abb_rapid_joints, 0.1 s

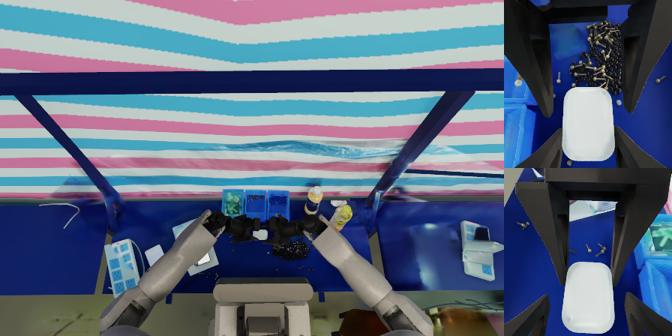R joints -11 -41 38 104 -12 -16 55, 442 -28 113, 0 85 -53, 100 0 1, 61. L joints 15 36 -40 -106 -3 28 63, 444 6 110, -3 -71 -71, -100 5 -1, 41. Camera 63 20 1421, 46 0 -89, -1 -100 0
T_ROB_R: MoveAbsJ [-11.0,-40.6,37.9,104.1,-12.0,-15.8,55.1], vmax, fine, tool0;
T_ROB_R: g_MoveTo 60.7;
T_ROB_L: MoveAbsJ [15.2,35.6,-40.1,-105.7,-3.0,28.5,62.7], vmax, fine, tool0;
T_ROB_L: g_MoveTo 40.8;

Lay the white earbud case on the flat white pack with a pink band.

T_ROB_R: MoveAbsJ [-10.1,-43.9,35.3,106.0,-13.8,-15.9,56.4], vmax, fine, tool0;
T_ROB_R: g_MoveTo 61.3;
T_ROB_L: MoveAbsJ [13.3,39.2,-37.7,-106.5,-1.2,26.5,63.2], vmax, fine, tool0;
T_ROB_L: g_MoveTo 30.3;
